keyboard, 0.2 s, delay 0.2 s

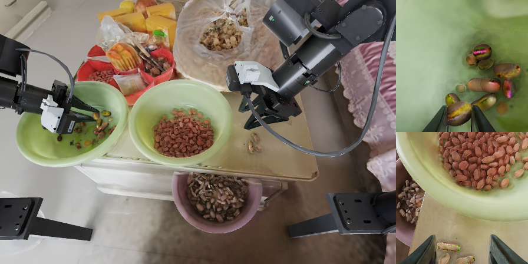R 107 328 245, -50 86 -10, -14 3 99, 43. L -264 392 297, 69 70 21, -40 60 -70, 21. Camera 437, 1 85 53, 100 -1 0

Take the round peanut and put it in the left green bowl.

R> d7 f24 s3 l2 L> z13
